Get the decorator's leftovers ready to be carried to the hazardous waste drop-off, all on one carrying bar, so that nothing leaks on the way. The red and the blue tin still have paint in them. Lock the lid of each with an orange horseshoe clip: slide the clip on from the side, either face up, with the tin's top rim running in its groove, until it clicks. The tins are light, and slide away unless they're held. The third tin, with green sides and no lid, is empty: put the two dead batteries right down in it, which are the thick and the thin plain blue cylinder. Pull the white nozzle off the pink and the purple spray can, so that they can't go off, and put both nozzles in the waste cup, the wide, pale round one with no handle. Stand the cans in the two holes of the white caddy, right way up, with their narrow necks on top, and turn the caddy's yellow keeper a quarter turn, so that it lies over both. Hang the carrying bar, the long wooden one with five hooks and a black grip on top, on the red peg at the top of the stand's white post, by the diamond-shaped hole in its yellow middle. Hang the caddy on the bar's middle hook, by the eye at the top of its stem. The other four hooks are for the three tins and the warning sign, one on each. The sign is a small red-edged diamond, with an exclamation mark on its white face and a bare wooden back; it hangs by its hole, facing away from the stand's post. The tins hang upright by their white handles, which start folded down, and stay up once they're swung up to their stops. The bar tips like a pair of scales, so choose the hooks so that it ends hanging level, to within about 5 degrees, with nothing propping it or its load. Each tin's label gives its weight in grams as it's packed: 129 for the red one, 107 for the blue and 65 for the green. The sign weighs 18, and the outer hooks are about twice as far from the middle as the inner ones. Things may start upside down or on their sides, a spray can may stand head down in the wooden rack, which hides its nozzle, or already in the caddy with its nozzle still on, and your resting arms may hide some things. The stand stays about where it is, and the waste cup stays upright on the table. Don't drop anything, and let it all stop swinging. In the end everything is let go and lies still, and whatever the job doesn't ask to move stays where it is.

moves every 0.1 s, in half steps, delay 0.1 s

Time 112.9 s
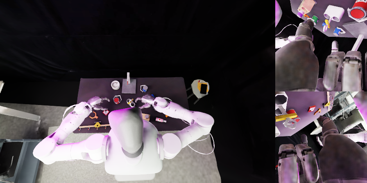C568 R513769322434573483535510407050e617708273 L438765324564577492514499599063e374704236

R596524424496552520500
R591532425496554522500
R589538426493556523500
R564552440491552522500
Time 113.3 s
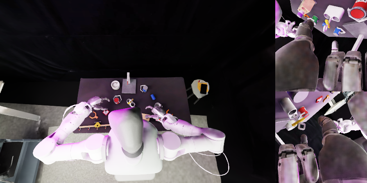C568 R532775307421560510494509401050e624705253 L438765324564577492514499599063e374704236

R539562460485544521500
R513538477494526513500
R502530486501520511500
R503544484498526512500e488582407
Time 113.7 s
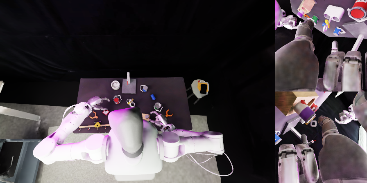C568 R536783302418553522475502403050e624709250 L438765324564577492514499599063e374704236

R510540486498526512500e488572413
R522534490498524508500e490550420
R529526494498520501500e494528436
R523518494498512499500e497510462
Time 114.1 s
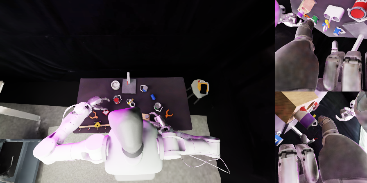C568 R536787301418549530466501406050e623716243 L438765324564577492514499599063e374704236

R507508496
hold
hold
hold
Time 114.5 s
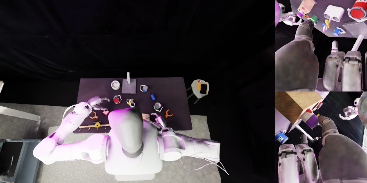C568 R537788300419549531464500407050e622719239 L438765324564577492514499599063e374704236

R481510507
R462520514
R459522517
R462520516500498500500
R479510508e485532475
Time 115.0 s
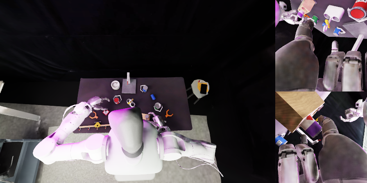C568 R529793303419549530465500406050e619727236 L438765324564577492514499599064e374704236

R495502503e492512479
hold
hold
R499500498500500500460
